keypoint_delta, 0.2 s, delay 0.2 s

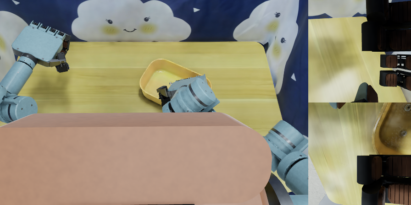R 117 780 356, 18 76 -63, -62 -41 -67, 142, tips -77 -43 123, -125 -203 93, -99 -215 89, -14 -82 62, 5 -92 53. L -290 681 496, -16 99 2, -9 -3 100, 20, tips -72 82 101, -70 109 105, -48 122 106, -12 82 60, 8 91 52. Camera 846, 1 90 44, 100 -1 0

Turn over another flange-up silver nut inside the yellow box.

R505500501502503501497497496t500500500i500500500m500501501r500500500l500500500 L500500500500500504501500495t500500500i500500500m500500500r500500500l500500500
